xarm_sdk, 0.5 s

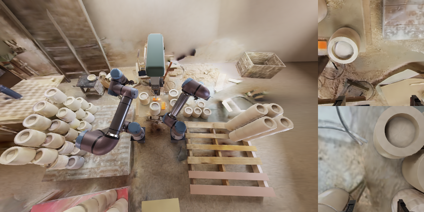R 557 -551 249, 0 0 -100, -98 -19 0, 60. L 382 298 750, 48 2 -88, -1 100 2, 88. Camera -340 -8 1534, 51 -1 -86, -1 -100 0
right.set_servo_cartesian([557.1, -551.1, 248.9, 179.9, 0.2, -79.2])
right.set_gripper_position(582)
left.set_servo_cartesian([382.2, 298.0, 750.0, 178.6, 28.9, 179.8])
left.set_gripper_position(850)

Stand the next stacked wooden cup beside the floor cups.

right.set_servo_cartesian([683.7, -434.0, 346.2, 179.9, 0.3, -60.1])
right.set_gripper_position(579)
